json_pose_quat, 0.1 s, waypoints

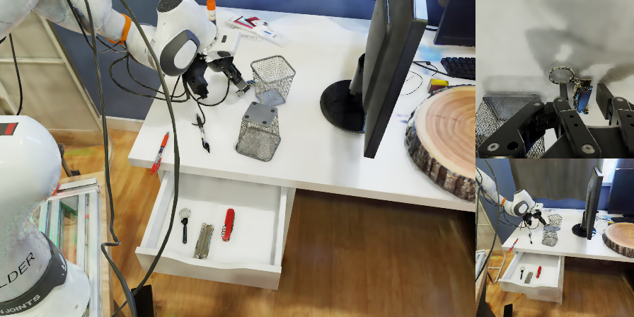R 483 551 15, 52 9 -85, -19 98 0, 36. Camera 251 -308 745, 16 62 -77, 97 -25 0
{"arm": {"position": [0.483, 0.551, 0.015], "rotation": [0.273, -0.091, 0.958, 0.023], "gripper": 0.036}}

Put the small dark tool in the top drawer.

{"arm": {"position": [0.483, 0.554, 0.010], "rotation": [0.272, -0.088, 0.958, 0.023], "gripper": 0.000}}
